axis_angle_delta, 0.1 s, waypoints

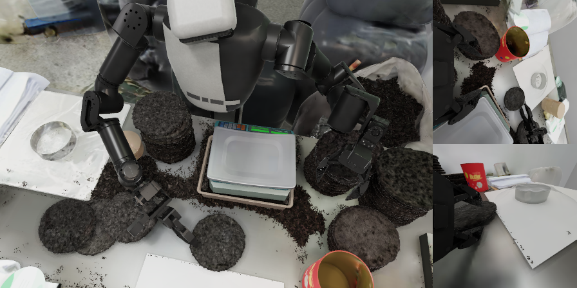R 484 39 35, 35 70 -63, -27 -57 -78, 59. L 261 446 246, 49 -22 -84, -39 -92 1, 92. Camera 718 193 1137, -51 -14 -85, -26 97 0

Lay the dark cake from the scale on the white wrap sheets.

right position: -0.4 -1.0 0.5; rotation: -0.92 0.40 -0.02 4.0; gripper: 6.3
